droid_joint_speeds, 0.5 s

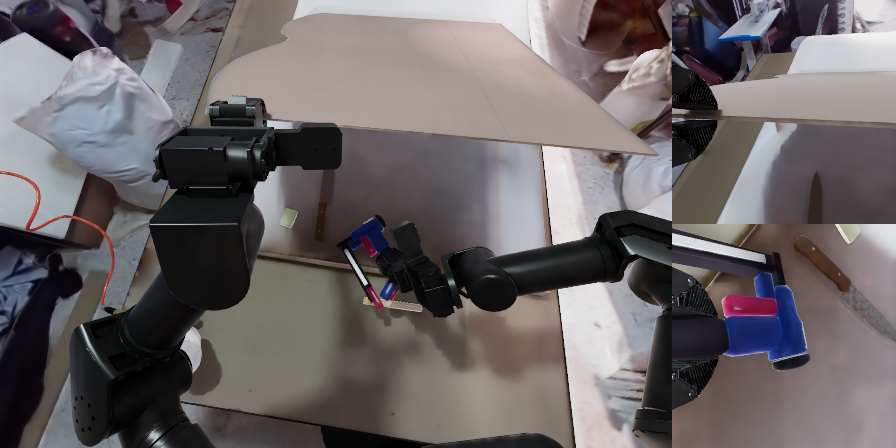R joints -88 -44 109 -125 -123 4 -67, 445 -60 114, 56 12 -82, 21 -98 0, 35. L joints -89 36 -53 -104 -39 39 -93, 616 153 523, 76 -11 -64, -62 20 -76, 9. Camera 229 94 948, 38 -5 -92, -23 -97 -5

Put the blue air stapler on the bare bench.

[-0.06, -0.32, 0.04, -0.38, 0.44, 0.64, 0.56, 1.00, 0.00, 0.00, 0.00, 0.00, 0.00, 0.00, 0.00, 1.00]
